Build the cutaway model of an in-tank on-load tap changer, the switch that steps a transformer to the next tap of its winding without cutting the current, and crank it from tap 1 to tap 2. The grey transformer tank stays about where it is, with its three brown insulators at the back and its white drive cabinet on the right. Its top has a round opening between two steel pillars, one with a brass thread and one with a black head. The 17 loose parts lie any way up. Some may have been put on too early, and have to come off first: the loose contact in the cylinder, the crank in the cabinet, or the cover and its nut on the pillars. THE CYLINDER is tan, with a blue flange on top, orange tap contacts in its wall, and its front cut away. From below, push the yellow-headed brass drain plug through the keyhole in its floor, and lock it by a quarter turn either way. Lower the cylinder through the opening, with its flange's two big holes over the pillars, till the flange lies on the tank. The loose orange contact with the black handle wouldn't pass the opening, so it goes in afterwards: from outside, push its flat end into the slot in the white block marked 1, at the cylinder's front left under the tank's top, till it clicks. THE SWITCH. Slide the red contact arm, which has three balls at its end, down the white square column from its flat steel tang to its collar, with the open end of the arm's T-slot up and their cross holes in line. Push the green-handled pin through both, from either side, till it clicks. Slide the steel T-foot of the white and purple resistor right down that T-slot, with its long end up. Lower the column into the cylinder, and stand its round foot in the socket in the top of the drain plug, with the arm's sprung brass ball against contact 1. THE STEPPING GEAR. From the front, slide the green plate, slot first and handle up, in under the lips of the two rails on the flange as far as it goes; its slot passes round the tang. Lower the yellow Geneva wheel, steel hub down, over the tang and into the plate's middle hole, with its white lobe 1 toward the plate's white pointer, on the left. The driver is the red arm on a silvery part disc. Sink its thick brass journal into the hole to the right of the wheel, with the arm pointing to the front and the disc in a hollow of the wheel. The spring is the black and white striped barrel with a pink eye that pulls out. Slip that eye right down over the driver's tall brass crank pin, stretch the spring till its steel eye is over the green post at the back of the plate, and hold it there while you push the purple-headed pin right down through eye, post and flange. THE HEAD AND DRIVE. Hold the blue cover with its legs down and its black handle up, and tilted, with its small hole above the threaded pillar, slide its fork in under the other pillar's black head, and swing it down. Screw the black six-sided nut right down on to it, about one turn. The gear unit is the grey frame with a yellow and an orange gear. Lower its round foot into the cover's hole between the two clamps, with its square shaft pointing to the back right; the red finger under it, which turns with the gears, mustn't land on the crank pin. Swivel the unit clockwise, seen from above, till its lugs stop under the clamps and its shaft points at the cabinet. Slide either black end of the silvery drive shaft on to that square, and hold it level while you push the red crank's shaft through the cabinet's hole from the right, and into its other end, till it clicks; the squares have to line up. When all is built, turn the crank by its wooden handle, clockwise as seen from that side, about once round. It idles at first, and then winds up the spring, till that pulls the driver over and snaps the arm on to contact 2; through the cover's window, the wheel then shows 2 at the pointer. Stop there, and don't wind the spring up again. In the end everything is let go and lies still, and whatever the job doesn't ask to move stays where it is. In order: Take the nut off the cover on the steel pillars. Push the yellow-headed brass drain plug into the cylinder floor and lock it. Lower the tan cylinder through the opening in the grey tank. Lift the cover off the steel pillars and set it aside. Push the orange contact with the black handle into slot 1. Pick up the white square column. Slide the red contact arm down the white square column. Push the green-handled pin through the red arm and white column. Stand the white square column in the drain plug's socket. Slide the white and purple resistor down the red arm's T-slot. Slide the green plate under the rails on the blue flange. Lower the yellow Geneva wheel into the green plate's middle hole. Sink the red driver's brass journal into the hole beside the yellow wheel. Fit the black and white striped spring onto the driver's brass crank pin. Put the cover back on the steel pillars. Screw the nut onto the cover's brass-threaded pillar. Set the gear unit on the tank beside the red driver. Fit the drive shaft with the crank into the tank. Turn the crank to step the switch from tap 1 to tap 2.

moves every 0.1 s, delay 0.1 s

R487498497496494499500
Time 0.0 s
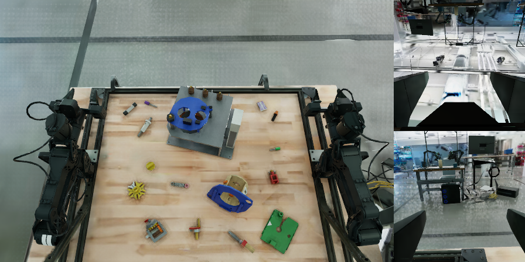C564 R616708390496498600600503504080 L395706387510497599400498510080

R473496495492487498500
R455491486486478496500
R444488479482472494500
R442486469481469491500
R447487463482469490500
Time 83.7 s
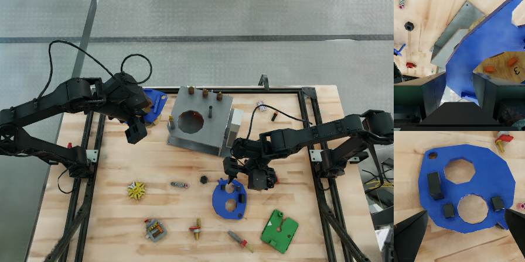C564 R532733309459584465409462515077 L460690349553583518463502593032

R477465540494535506500 L527465515502495490490
R480465540494535507500 L529466515502496490490
R484467540493534508500 L533468513503497490490
R486468541491534510500 L535470512503498491490
R489470542490534511500 L538475510503500492490
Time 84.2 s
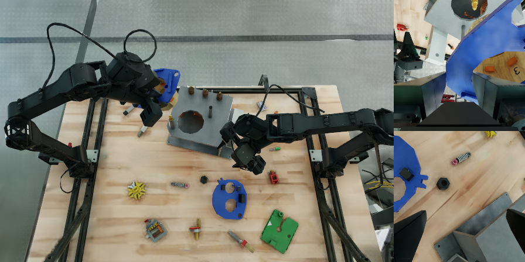C564 R521717329436576491440457567079 L475673356564572526457505590032

R491470541490533512500 L541479508503501493490
R494471540490532513500 L543491505503502497490
R496470541489532515500 L544499503503503499490
R498475532491525513500 L535520501501505506490
R499480524493518510500 L526533499499506511490
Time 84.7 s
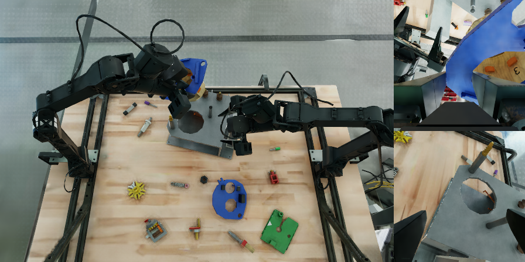C564 R516703349424562520495464593079 L496669359569567527460504592032

R499489511497508505500 L513543497497505515490
R500496504499503502500 L503545495497505516490
L496546495497505517490
L493546494496506518490
L490546493495505518490
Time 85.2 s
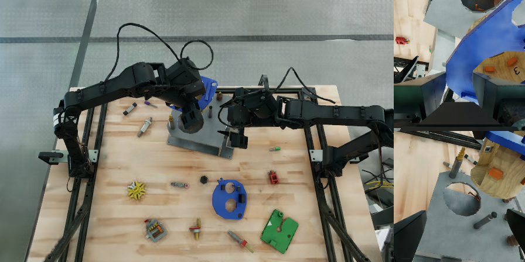C564 R516699353423558526508468594079 L499690358551584518468499595032

L489544494495505517490
L494533496497503510490
L498522499499501503490
L500509499
L500502500
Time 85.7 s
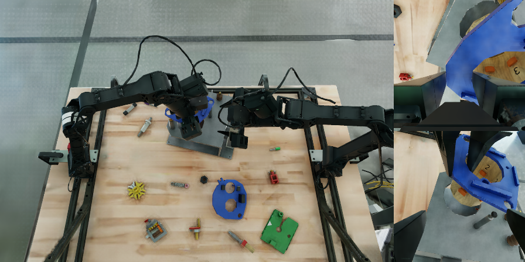C564 R516699353423558526508468594079 L496707356536593510474499597032

hold
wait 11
L501502500
L502504500500499501490
L502505500
L501505500
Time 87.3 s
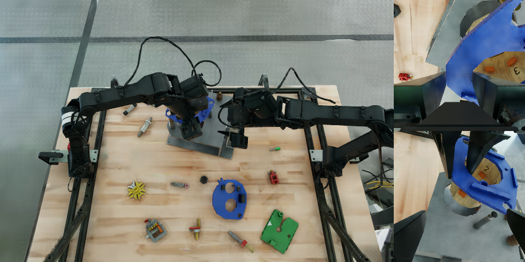C564 R516699353423558527508468594079 L496707356536593511473499596032

L500507500
L500507500
L499505500
L499505500
L500506501
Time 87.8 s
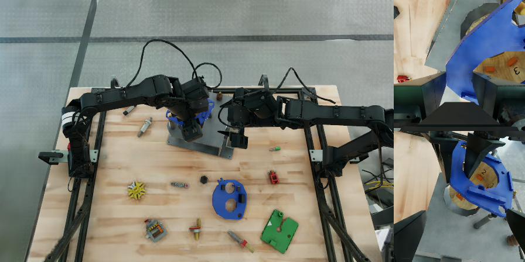C564 R516699353423558527508468594079 L496710355535593511473499596032

L500506500
L500506501
L500505501
L500505500
L499506500
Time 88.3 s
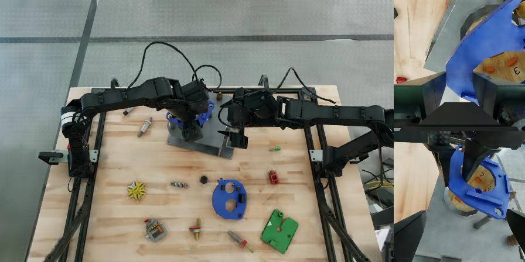C564 R516699353423558527508468594079 L496712355535593511473499596032

L500506500
L500505500
L500505500
L500506500
L500506500
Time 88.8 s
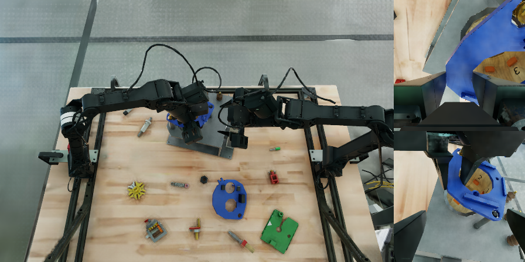C564 R516699353423558527508468594079 L496715355535593511473499596032

L500506500
L499506500
L500506501
L500505501
L500506501
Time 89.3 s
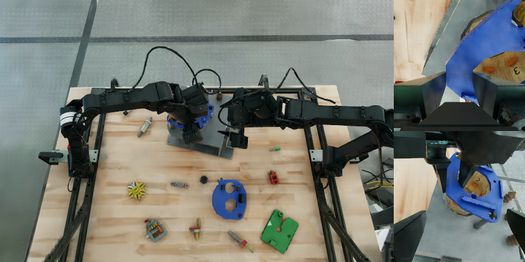C564 R516699353423558526508468594079 L496717355535593511473499596032

L500507500
L500507500
L499506500
L500506500
L500506500
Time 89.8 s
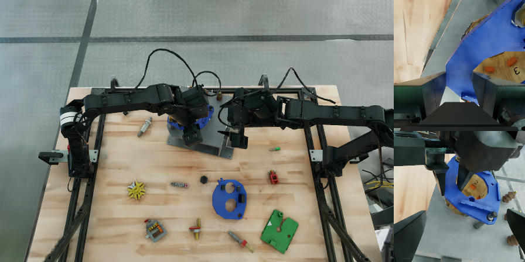C564 R516699353423558526508468594079 L496720355535593511473499596032

L500505500
L499506500
L500506500
L500506500
L500505501
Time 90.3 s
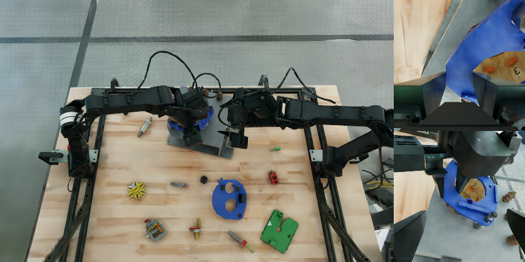C564 R516699353423558526508468594079 L496722355535593511473499596032

L500506501
L499506501
L500506500
L500506500
L500506500
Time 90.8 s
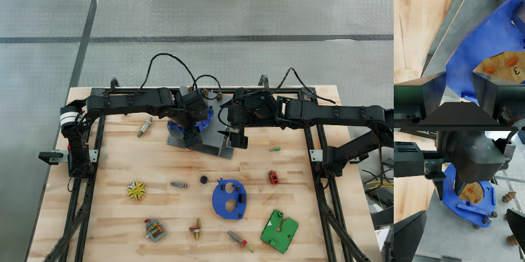C564 R516699353423558526508468594079 L497724356535593511473499596032

L499506500
L499506500
L500506500
L500506500
L500506500
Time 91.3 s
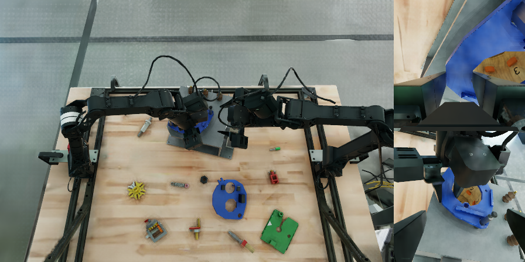C564 R516699353423558526508468594079 L496727356535593511473499596032

L500506500
L500506500
L499506500
L499507501
L500506500
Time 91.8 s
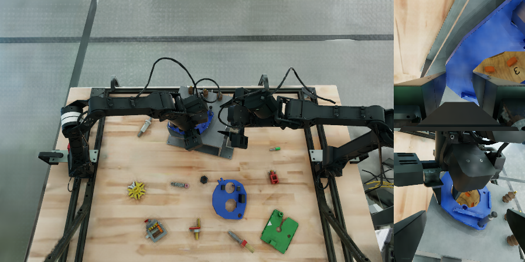C564 R516699353423558526508468594079 L496729356535593511473499596032

L500506499
L500506500
L500505500
hold
hold
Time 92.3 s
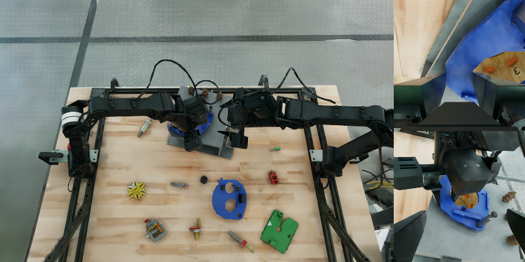C564 R516699353423558526508468594079 L496731356535593511473499596032

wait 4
L500500500500500500514
L500500500500500500509
L500500500500500500507
hold
hold
hold
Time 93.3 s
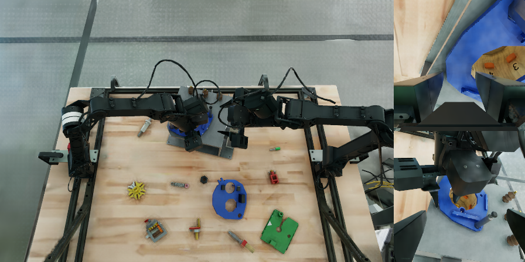C564 R516699353423558526508468594079 L497731356536593511473499596041

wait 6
R506496512505500498460 L497494499
R511491524509499496460 L494487498
R521484542516499491468 L492483498
R529479553520499488487 L492482498
R536490558521496482500 L495489499
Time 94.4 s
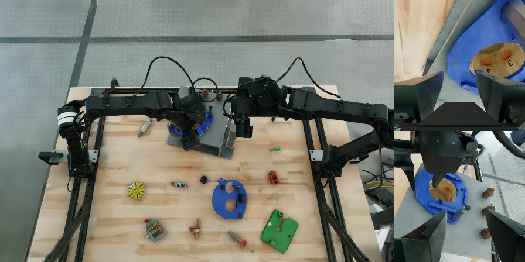C564 R521695365427559534504454589037 L494726355535593511473499596041

R539504557518494476500 L499497500
R540525549512490472500
R540538542507488470500
R540548533501486471500
R541549528497484473500
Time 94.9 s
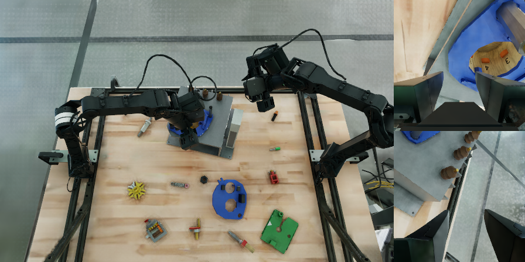C564 R541703390450577539467441574035 L494724355536593511473499596041

R543553520492483476500
R544553514489482479500
R546554506485480482500
R548553502483480485500
R550549494479478491500
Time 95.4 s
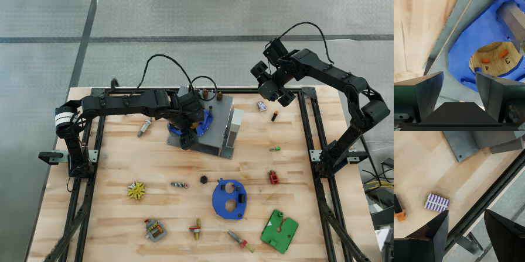C564 R564729397473596510428473564035 L494725355535593511473499596041

R551546488477478495500
R541535486480482500500
R530524486484487503500
R515511492491494503500
R505504497497498501500
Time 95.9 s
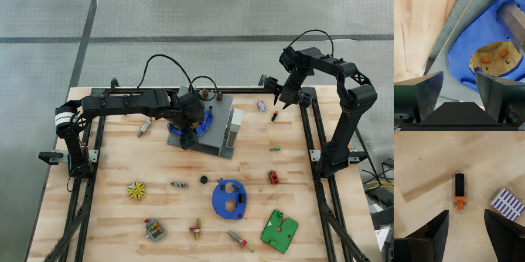C564 R583745392478594472411493544035 L494725355535593511473499596041

hold
hold
hold
hold
hold
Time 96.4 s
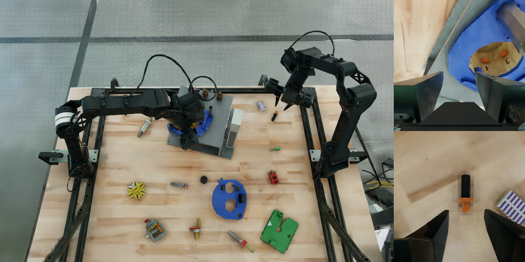C564 R584746391478593471410493544035 L494725355535593511473499596041

R498509499500501499500
R495515498499502499500
R495516497499503499500
R497513496
R498511496
R498509498
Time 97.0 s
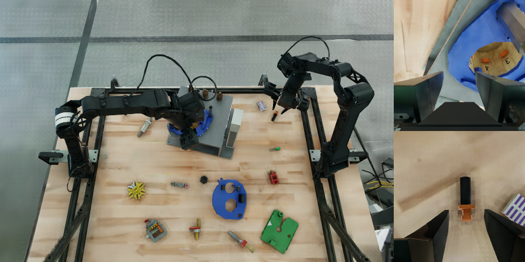C564 R582752390479593471412494546035 L494725355535593511473499596041

R499505499
R499504499
R498505498
R498506498
R499505499
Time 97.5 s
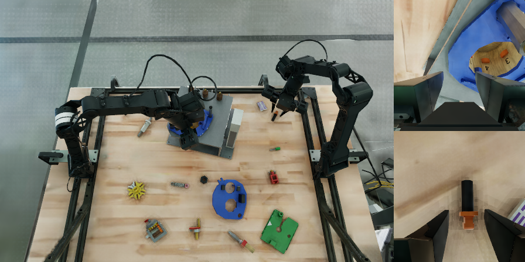C564 R582754389479593470411495546035 L494725355535593511473499596041

R499504499
R500504498
R500503499
R500503499
hold
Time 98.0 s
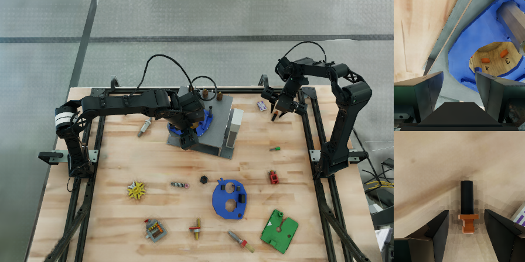C564 R581756389479593471411494546035 L494725355535593511473499596041

R499501500499500500466
R499500499499500500466
R500500500500500500479
R500500500500500500485
R500500499500500500485
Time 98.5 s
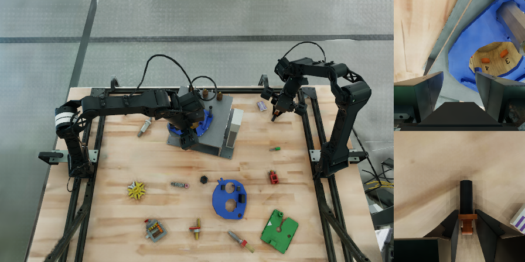C564 R581756389479593470411495546016 L494725355535593511473499596041

R500500500500500500485
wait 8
R500494500 L504488506502495496489
R500487500 L509475512505491490489
R496476503502501500490 L508461513503483481493
R491469506504501501490 L504455510499479474500
R472465517511503505490 L494462500492478471500
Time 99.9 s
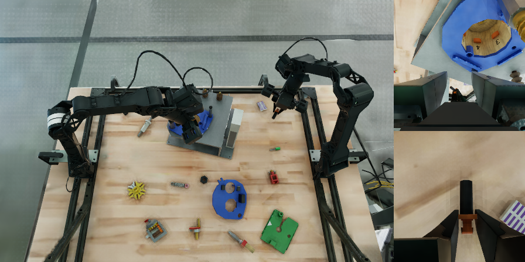C564 R580750389478594472412494547016 L496714359549585521458501591031

R456465524516506508490 L486471492487481470500
R446461523517507512490 L478483485482484471500
R447458517516506513490 L474487481480486470500
R448455512514505514490 L470493479478489470500
R448454509513505514490 L467496479477490470500
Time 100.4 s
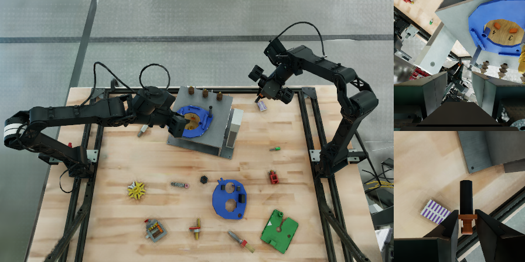C564 R558732399462593498419468550016 L488702353579557524444549567031

R451451503511504516490 L473498483481494476500
R453449497509503517490 L479500487485497482500
R456446492507503518490 L489500495493499491500
R458446488506502518490 L497501498498500498500
R459446482505501518490
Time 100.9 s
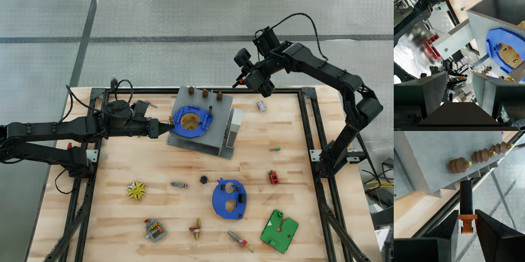C564 R534708399439578516436440547016 L478701347592535520460579547031

R460447478503500518490
R463447472501500518490
R465449470499499518490
R465453463497498517490
R465457459495498516490
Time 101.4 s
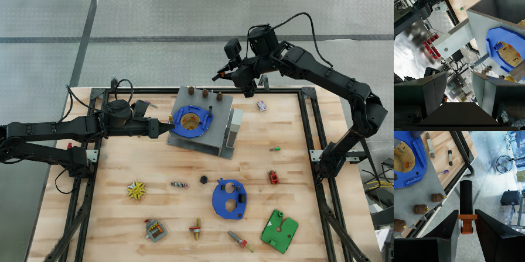C564 R514682386419555518457422546016 L478701347591535520459578547031

R461478454491499511490
R459497452489500507490
R465528462489501498490
R472549471491502491490
R478561476493503486490
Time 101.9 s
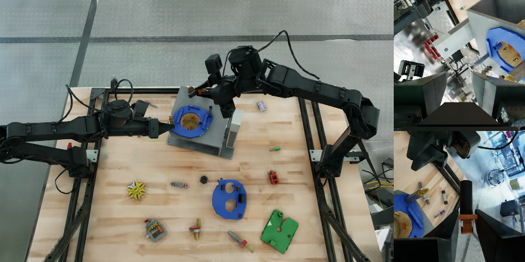C564 R495681365413549510465426557016 L478701347591535520459578547031

R481562473494503486490
R487549478495503489490
R492536481497502492490
R496517491499502496490
R499506497
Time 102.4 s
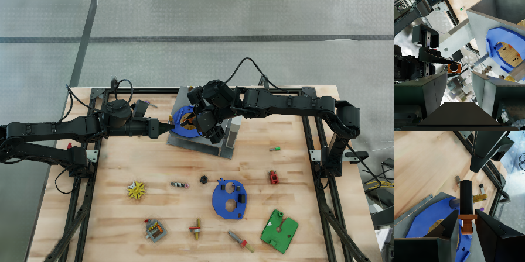C564 R489705353425566509454438564016 L478701347591535520459578547031

R500499502
hold
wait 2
L506503501498500498500
L512505501497500496500
L512505501497500496500
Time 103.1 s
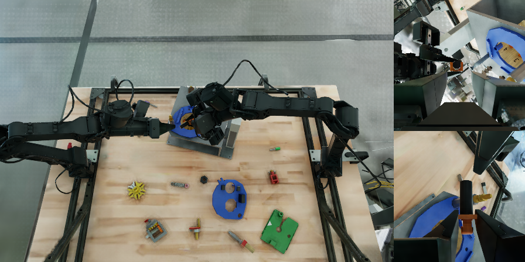C564 R489706353426566510454438564016 L479702347592534520460579546031

L510503501
L508503502
L507503502
L505500501
L504501500
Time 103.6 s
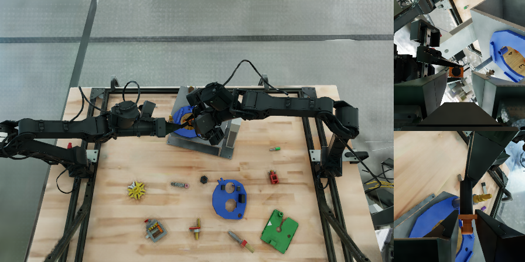C564 R489706353426566510454438564016 L484704348593532520462581544031

L504501501
L505501501
L505501501
L503501500
L502500500
